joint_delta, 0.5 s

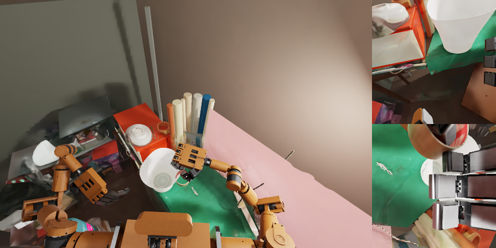R joints 150 -68 -123 -112 -97 -47 165, 383 -36 294, -5 -2 -100, -91 -40 6, 0, tips -142 -61 120, -112 -73 106, -71 -82 95, -52 -108 83. L joints -118 -41 -95 95 -129 -136 -65, 338 434 194, 78 3 -63, 1 -100 -3, 121, tips -132 38 143, -216 178 107, -192 209 104, -161 233 94. Camera -52 -51 1210, 66 0 -75, 3 -100 3

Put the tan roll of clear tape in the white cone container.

R523174520690135365496500t500500500i500500500 Lt500500500i501500500m500500500
